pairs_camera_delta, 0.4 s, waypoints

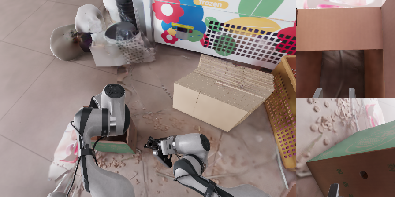R -10 266 911, -72 24 66, -59 -71 -39, 0. L -209 134 852, -28 46 84, 7 -87 50, 35. Camera 1097, -10 -49 -87

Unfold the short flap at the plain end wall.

R: position x=+0 y=+0 z=-1 rotation rx=+0.0 ry=-0.1 rz=-0.1 grip=-1 | L: position x=-36 y=+22 z=+38 rotation rx=+1.8 ry=-11.3 rz=+7.2 grip=+1
